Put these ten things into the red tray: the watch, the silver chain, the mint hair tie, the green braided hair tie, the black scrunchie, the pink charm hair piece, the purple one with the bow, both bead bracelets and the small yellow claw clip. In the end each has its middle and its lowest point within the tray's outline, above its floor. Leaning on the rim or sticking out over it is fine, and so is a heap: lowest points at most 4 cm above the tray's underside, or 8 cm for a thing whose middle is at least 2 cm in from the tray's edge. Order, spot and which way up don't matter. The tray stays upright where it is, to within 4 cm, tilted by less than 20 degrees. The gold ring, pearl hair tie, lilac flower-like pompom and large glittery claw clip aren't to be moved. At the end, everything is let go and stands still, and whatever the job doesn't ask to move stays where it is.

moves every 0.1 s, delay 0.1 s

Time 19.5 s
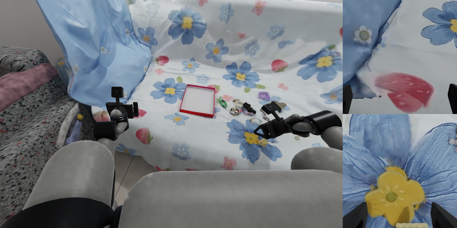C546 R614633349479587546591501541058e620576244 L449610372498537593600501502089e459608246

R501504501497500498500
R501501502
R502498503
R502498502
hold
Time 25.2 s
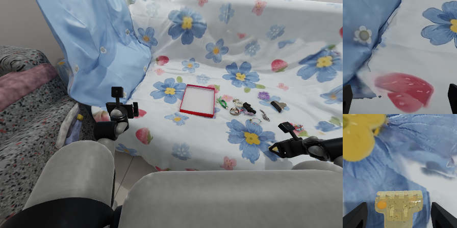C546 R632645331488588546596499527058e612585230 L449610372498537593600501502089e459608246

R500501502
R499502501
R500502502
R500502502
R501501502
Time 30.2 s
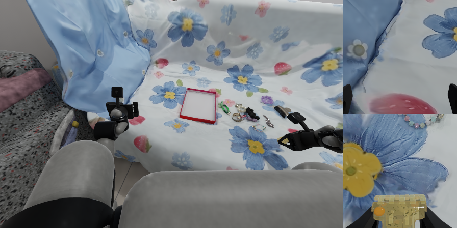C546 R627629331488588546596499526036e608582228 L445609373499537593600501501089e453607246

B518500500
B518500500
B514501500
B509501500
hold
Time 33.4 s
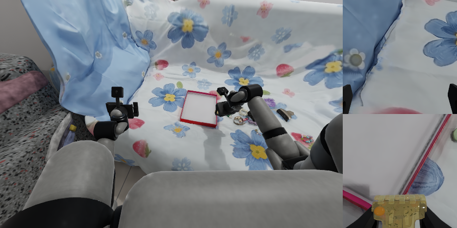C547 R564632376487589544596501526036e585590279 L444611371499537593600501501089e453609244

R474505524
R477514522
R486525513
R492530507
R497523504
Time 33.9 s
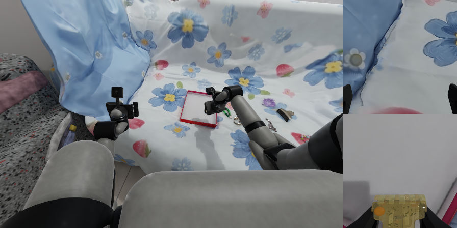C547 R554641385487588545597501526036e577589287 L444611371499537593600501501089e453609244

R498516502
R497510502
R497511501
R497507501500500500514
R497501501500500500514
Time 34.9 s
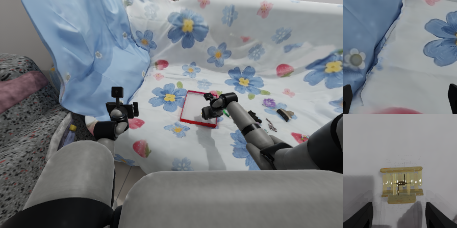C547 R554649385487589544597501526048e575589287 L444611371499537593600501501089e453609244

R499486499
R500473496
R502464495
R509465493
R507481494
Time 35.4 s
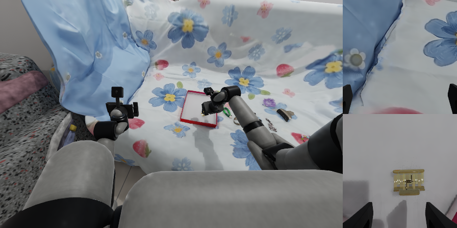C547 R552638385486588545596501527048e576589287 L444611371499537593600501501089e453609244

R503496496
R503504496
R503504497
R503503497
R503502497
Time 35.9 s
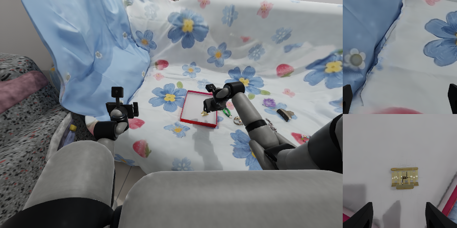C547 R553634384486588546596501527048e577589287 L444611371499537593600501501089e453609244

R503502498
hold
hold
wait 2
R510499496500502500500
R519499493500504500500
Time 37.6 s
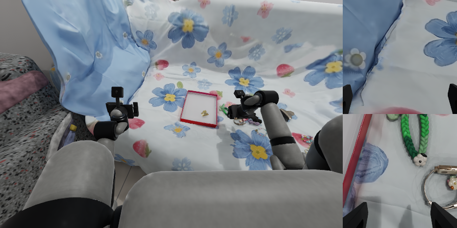C547 R587635371499588547600500503058e586595272 L444611371499537593600501501089e453609244

R532499486500506501505
R532499486500506500500
R531499486500506500500
R531500486499506501500
R531499487499506501505
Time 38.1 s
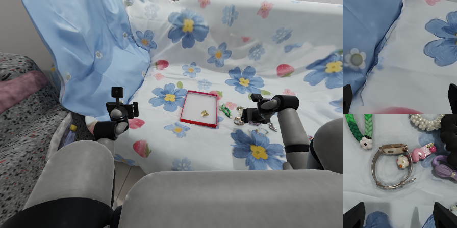C547 R605635364504588547600500491063e590595266 L444611371499537593600501501089e453609244

R531499487500506500506
R531502486500506500506
R526504488500505501500
R519502492500504501500
R513505495
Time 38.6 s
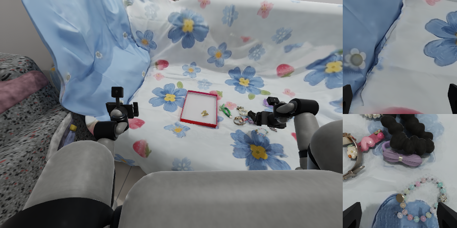C547 R620635358510588546598500480070e594595263 L444611371499537593600501501089e453609244

R510508497501501500500
R509509496500502500500
R507507496
R506504499
R506504499501501500500
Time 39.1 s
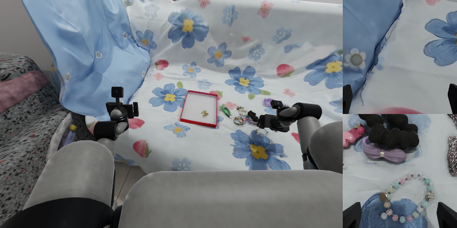C547 R624639356510588546598500478070e595595261 L444611371499537593600501501089e453609244

R505502499
R502503500
R501505501
R500506500e504497498
R499504500e504497498
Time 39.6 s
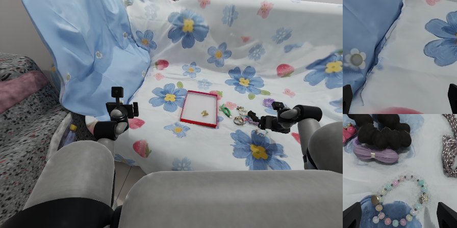C547 R626641356511588546597500476070e595594260 L444611371499537593600501501089e453609244

hold
hold
hold
hold
hold
hold
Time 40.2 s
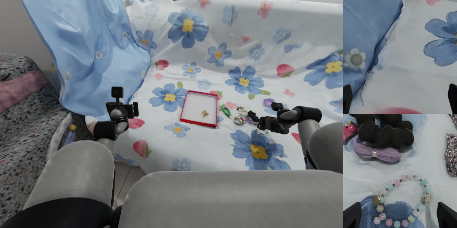C547 R626642356510588546597501477070e596594260 L444611371499537593600501501089e453609244

R501502500500500500506
R501505500500500500506
R500506500
R500506500499500500507
R501507500499500500506
R500505501
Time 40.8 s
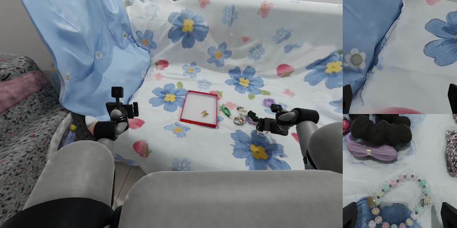C547 R627645356511588545597500476078e596594260 L444611371499537593600501501089e453609244

R500503501
R500503501
R499504501
R499504501
R498504501
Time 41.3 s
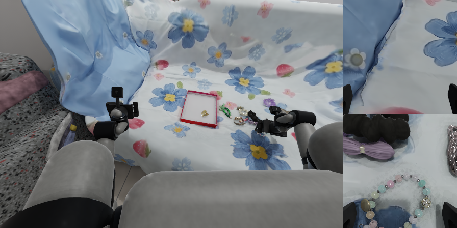C547 R627648356512588545597499476079e596594260 L444611371499537593600501501089e453609244

R498504501
R498503501
R498503502
R498503502
R497503501
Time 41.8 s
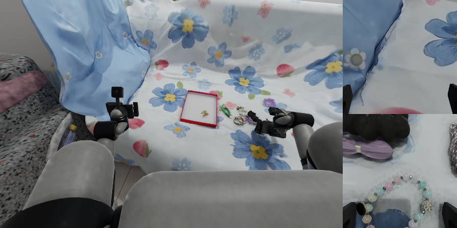C547 R627650356512588545597499476079e596594260 L445611371499537593600501501089e453609244

R497504500
R500500500500500500500
hold
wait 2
R499502500
R499503500
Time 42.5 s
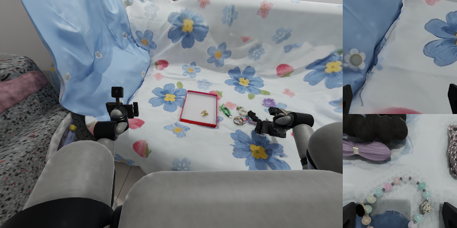C547 R628650356513588546597499476079e596594260 L444611371499537593600501501089e453609244

R499502500500500500460
R499502499500500500460
R499502499500500501460
R499502499500500501460
R499502499499500501460
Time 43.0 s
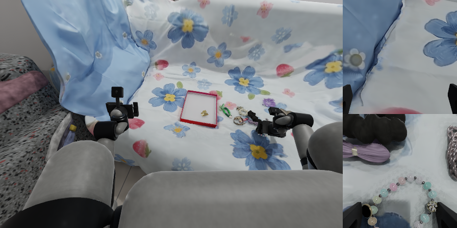C547 R628650357513588546597498476068e596594260 L444611371499537593600501501089e453609244

R498489498
R498477499
R499464501
R502456503
R502469504
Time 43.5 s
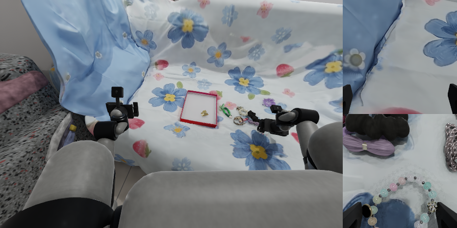C547 R627643355511589544597500476068e596594260 L444611371499537593600501501089e453609244

R502484505
R501495502
R501496501
R501496501
R501496501
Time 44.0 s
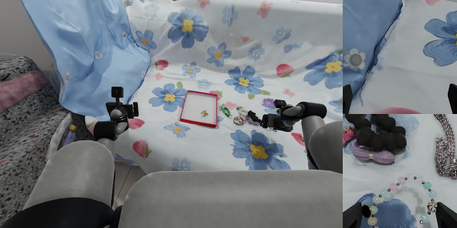C547 R627637356512588545597499476068e597593261 L444611371499537593600501501089e453609244

R501497501
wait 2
R496490503
R493482506501500499490
R482481515503499499490
R473486522504498500490
R468494524503497501490
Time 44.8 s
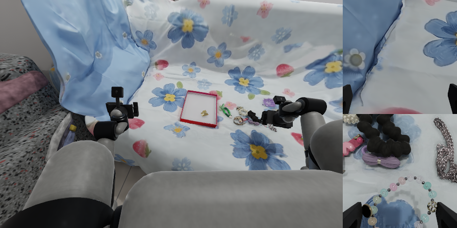C547 R624632359513588546597498477068e595593264 L444611371499537593600501501089e453609244

R468498524503498501490
R471497524503499500490
R470497524503498500490
R469497524503498500490
R471497525504499500490e476504517
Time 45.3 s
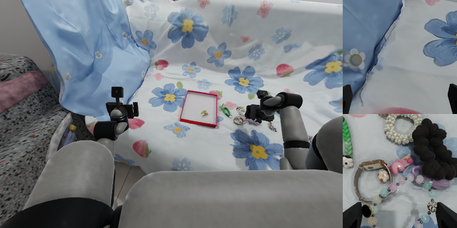C547 R608632370511586550598499481068e587595271 L444611371499537593600501501089e453609244

R470497525504498500490e474504517
R465498525504497502490
R465497525503498502490
R469496525503498501490
R470495525504498500490
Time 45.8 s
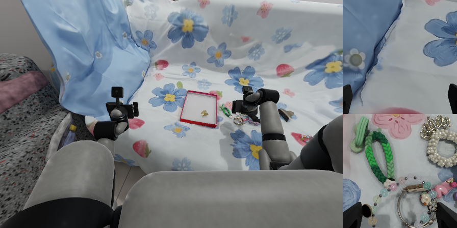C547 R593632380509584554599500484068e577596278 L444611371499537593600501501089e453609244

R469496525504498499490e475497516
R469497524503498500490e472496517
R463497525503497502490
R465495526504497501490
R467495525504498501490
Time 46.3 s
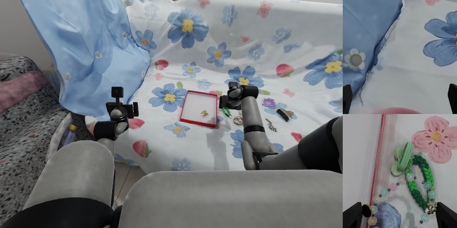C547 R579633392508581558599499487068e566594286 L444611371499537593600501501089e453609244

R469495524503499500490
R468495525503498500490e473488517
R467497525503497500490e472487516
R463500525504497502490
R471510521503498502490
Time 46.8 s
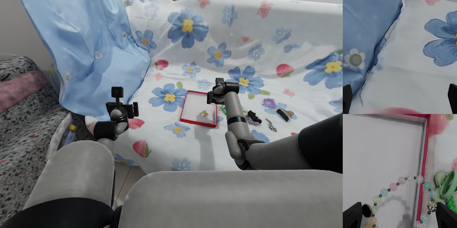C547 R564633403507578562599499490068e556589293 L444611371499537593600501501089e453609244

R478519516
R488526509501499500490
R493528505
R497521503e491492506
R498512502e491493505
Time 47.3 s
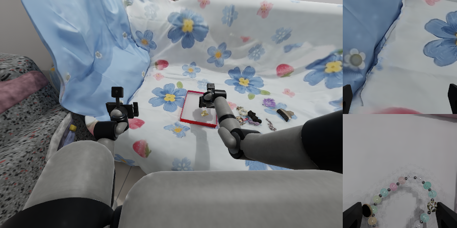C547 R558647407507577563600499491068e552584298 L444611371499537593600501501089e453609244

R493500505502499502514
R492496504501499501514
R494496503501499501513
R496496502
R497497502
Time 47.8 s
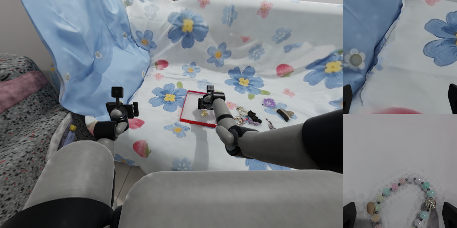C547 R558649408506577564600500491080e550583299 L444611371499537593600501501089e453609244

R497498502
R497499501
R497486498
R498474496
R499467494
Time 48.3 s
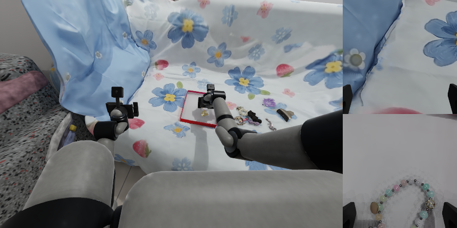C547 R557644408505576565600500491080e550584298 L444611371499537593600501501089e453609244

R501469491
R502486492
R502499495
R502505496
R502504497
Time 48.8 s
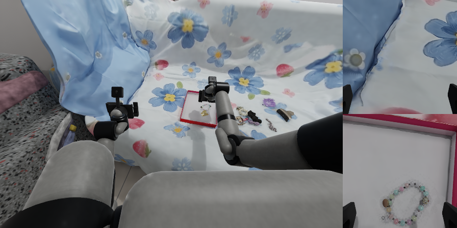C547 R556633407504576565600501492080e549588295 L444611371499537593600501501089e453609244

R502502498
R502501498
R502501498
R500502499
hold
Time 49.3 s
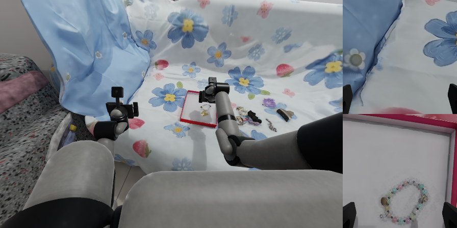C547 R556634406505576565600501492080e549588294 L444611371499537593600501501089e453609244

hold
R500498501
R500498500
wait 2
R509499496500501500500
R519499491500503500500
R529501486499504499500
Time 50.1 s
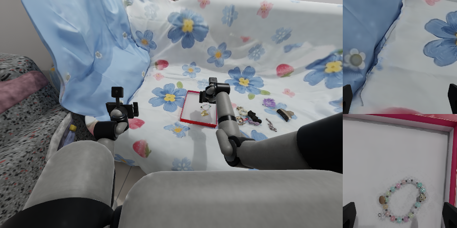C547 R558634406506576565600501491080e550589293 L444611371499537593600501501089e453609244

R533503483499504500500
R536503482499505500500
R536502482499505500500
R533501483500504501500
R533500484500504501500e506508489
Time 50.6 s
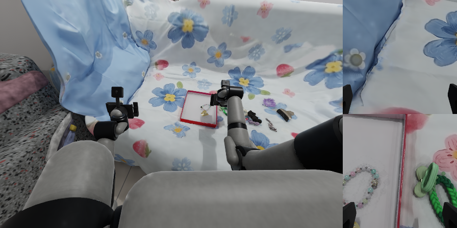C547 R574634398512576564598499483080e555594288 L444611371499537593600501501089e453609244

R534502483499505500500e506507490
R533502483500505500500
R532500483500504500500
R534501482499504501500
R533501483500504501496
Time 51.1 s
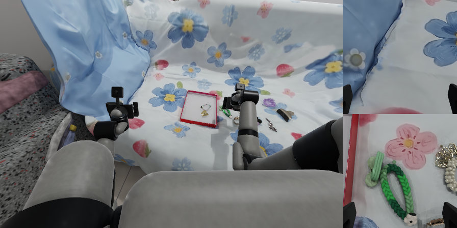C547 R591634390517576562597499475080e559598283 L444611371499537593600501501089e453609244

R534499484500504500500
R533500483500504500500
R533500483500504500500
R533500483500504500500
R533500483499504501500
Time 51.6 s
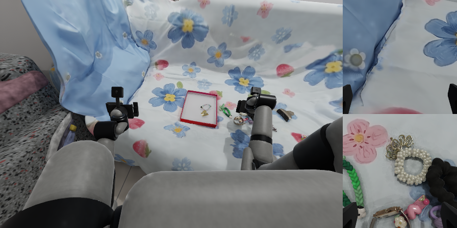C547 R608634382522576561594499467076e565599279 L444611371499537593600501501089e453609244

R533499483500505501500
R533498484500505500500
R531499484500504500500
R532499484500504500500
R534500484500504500500
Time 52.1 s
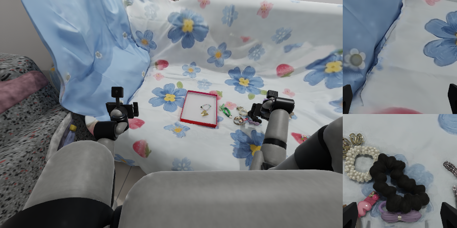C547 R625634374527576559591499459076e571599277 L444611371499537593600501501089e453609244

R533501484500504501500
R533499484500504501500
R533497485500504500500
R533498486501504500500
R533496487501504500500
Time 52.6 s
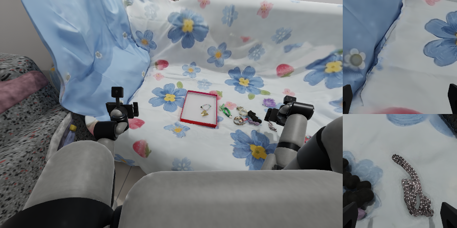C547 R642635365531577555588499452076e577598275 L444611371499537593600501501089e453609244

R534495487501504500500
R534494487501504500500
R533495487501504499495
R533495487501504499495
R533496487501504500500
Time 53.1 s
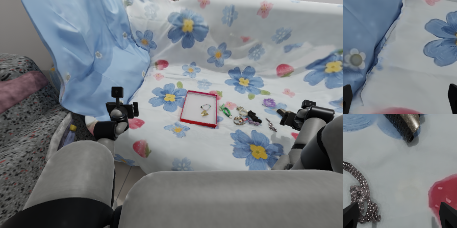C547 R659636357536577552583499445073e583595274 L444611371499537593600501501089e453609244

R534495486501504500500
R534494487501504500500
R532494489501503500500
R521493494
R517495495502502500500
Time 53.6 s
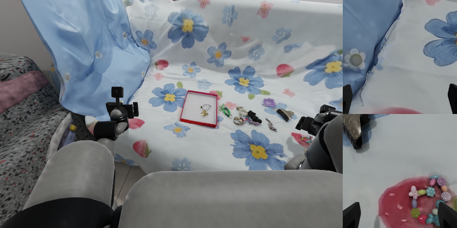C547 R674636349539578549579499439071e590590275 L445611371499537593600501501089e453609244

R516499495
R517499493501502500500
R515497495
R509495500
R506498501501501500500
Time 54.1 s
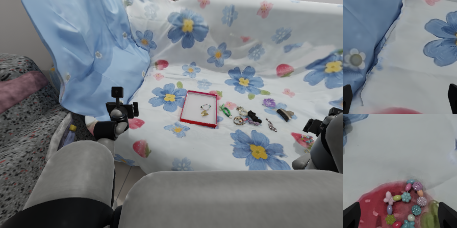C547 R681637346541577548577499437071e593587276 L445611371499537593600501501089e453609244

R504502501
R504503500
R505502499
R506501500
R506501500
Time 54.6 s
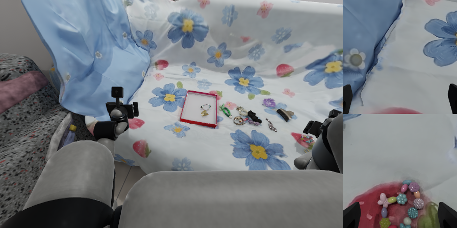C547 R683640346541578548577500436071e594585277 L445611371499537593600501501089e453609244

R504499501
R502497502
R501496502
R501496502
R501496502
R501496502
R501497501
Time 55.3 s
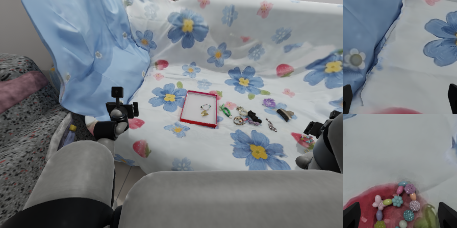C547 R684640345541577549577500436071e595584277 L445611371499537593600501501089e453609244

hold
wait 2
R499502500
R499505500
R498507500
R497508500500501501500
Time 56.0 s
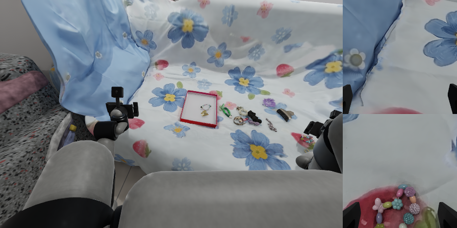C547 R685641346541577549577500436071e595584277 L445611371499537593600501501089e453609244

R497507501
R497506501
R496509501
R496510501
R496509502
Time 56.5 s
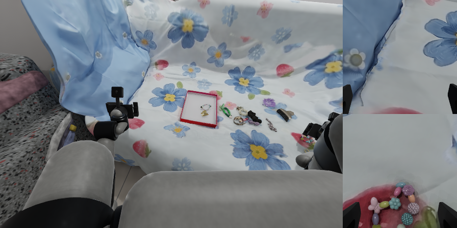C547 R685644345542576549576500435071e595583278 L445611371499537593600501501089e453609244

R497506502
R497506502
R498506501
R498507500
R498506500
